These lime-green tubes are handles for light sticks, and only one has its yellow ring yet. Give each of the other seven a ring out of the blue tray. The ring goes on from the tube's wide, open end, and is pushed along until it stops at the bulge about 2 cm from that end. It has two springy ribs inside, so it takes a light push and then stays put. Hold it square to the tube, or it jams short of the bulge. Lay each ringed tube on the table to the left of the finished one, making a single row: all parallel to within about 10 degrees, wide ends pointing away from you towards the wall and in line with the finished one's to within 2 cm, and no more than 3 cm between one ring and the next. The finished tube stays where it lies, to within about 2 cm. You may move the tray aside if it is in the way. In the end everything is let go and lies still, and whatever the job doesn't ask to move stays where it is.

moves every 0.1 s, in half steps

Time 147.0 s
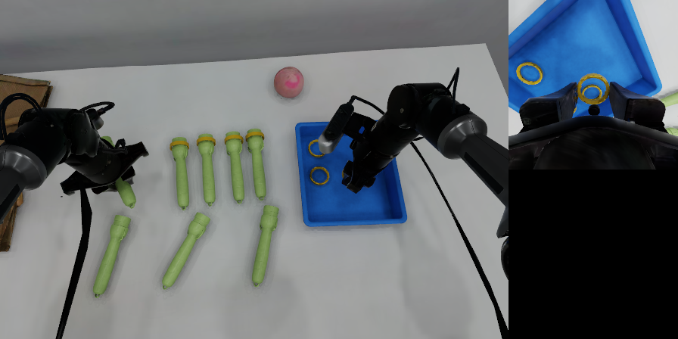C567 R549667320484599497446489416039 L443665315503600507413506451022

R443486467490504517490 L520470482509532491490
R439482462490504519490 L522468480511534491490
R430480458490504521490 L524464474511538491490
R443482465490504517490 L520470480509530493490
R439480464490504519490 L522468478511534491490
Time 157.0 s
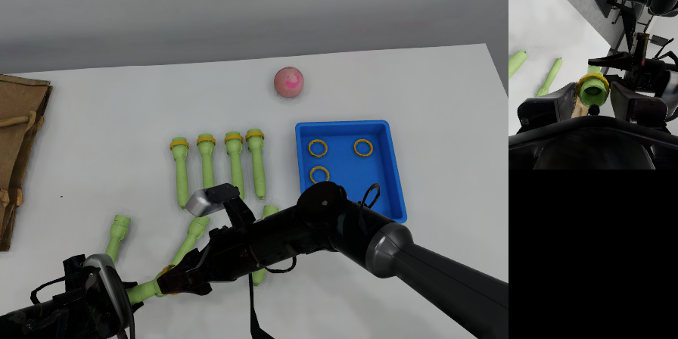C567 R475634269415547476465416459050 L459645265543584533462484591022

R514494505500500500518
R529484511 L496500502
R551478519502500498500 L494500524490488499490
R568472522 L490500545482478498490
R570492524507492491492 L488504565474466500490
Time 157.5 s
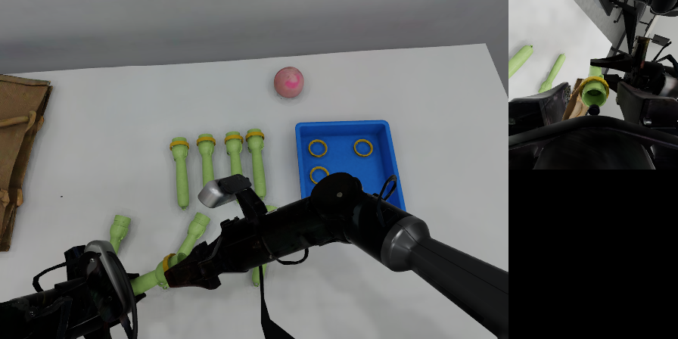C567 R480632272415548477465417456058 L460643269543585531455490589022

R562516526512488483492 L485512573468462501490
R554532529516484477500 L485520575468458503490
R547540532516484477500 L483526575468458503490
R547544536516484475500 L483530575469456505490
R549546539516486475500 L481534577471456505490
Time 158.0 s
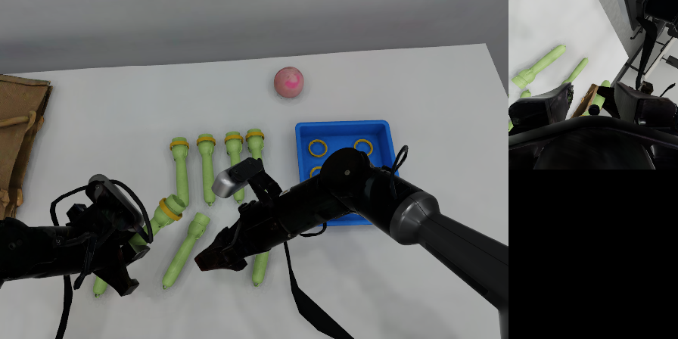C567 R488639279425562476460429442053 L458646285535591524432507573022

R553544541516488475500 L481538577473454508490
R556544543516488473500 L481542575475454510490
R558544545514488473500 L481546575479452510490
R562542548514488473500 L479548572481452510490
R564542550514490473500 L479552572483452511490
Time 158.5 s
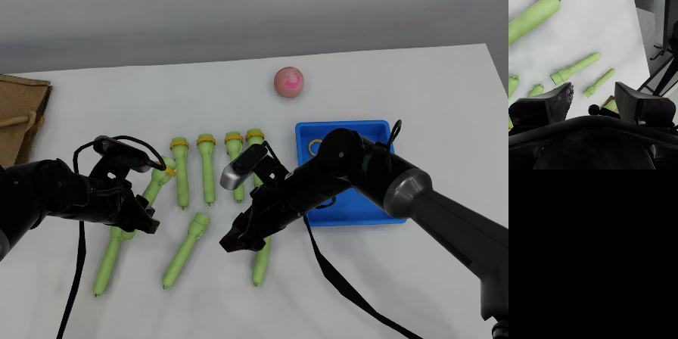C567 R497648289438576479456445429053 L456654301523596518412513545022

R566540552517490471500 L479554572483452513490
R569538554517492471500 L478556570487452513490
R571536557515492471500 L478558568489450513490
R575534557515494471500 L478562566491450513490
R577534559515494469500 L478564566493450515490
